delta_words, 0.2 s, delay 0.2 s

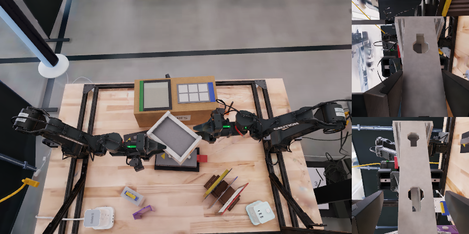R 73 806 303, -100 0 -7, 0 100 1, 64. L -52 809 237, 100 1 1, -1 100 0, 38. Camera 1034, 0 91 41, 100 1 0

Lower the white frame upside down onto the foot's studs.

R left 8 near 1 tipaway 0 open 1 L tipaway 0 close 38
